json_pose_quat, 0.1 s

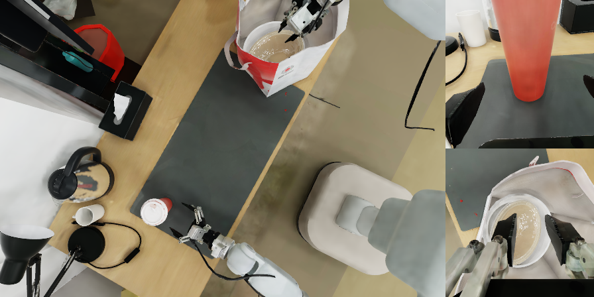R 677 -338 350, 29 24 -93, 92 -32 20, 29. L 750 324 82, 95 -4 -30, -5 -100 0, 98. Camera 673 62 1063, 3 -5 -100, -90 -44 0
{"right": {"position": [0.677, -0.338, 0.350], "rotation": [0.010, -0.791, -0.582, -0.189], "gripper": 0.029}, "left": {"position": [0.750, 0.324, 0.082], "rotation": [0.012, 0.806, -0.019, 0.591], "gripper": 0.098}}

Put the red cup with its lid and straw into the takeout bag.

{"right": {"gripper": 0.030}, "left": {"position": [0.774, 0.326, 0.072], "rotation": [0.011, 0.808, -0.018, 0.589]}}
